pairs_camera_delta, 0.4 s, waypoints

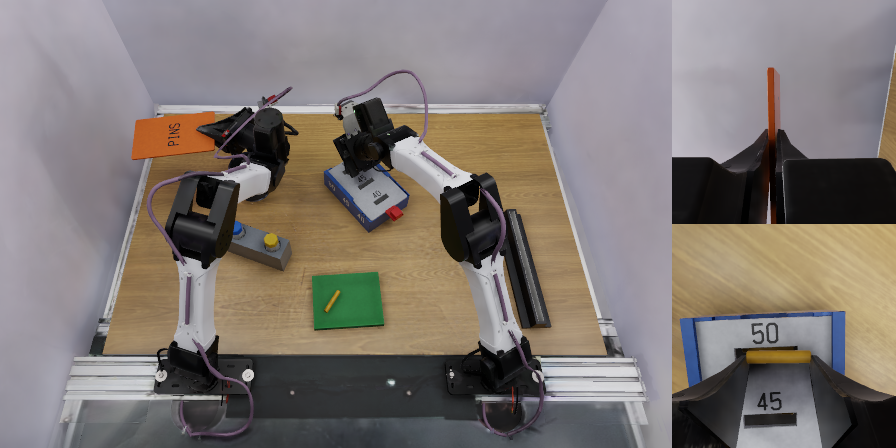R 50 -155 1124, -37 -9 93, 81 -52 27, 49. L -299 -218 1013, -84 -46 28, 2 49 87, 4. Camera 979, -1 -49 -87

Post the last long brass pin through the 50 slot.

R: position x=-9 y=+0 z=-5 rotation rx=+0.4 ry=-1.8 rz=-0.5 grip=-42 | L: position x=+0 y=+0 z=-1 rotation rx=-0.2 ry=-0.2 rz=+0.2 grip=-4
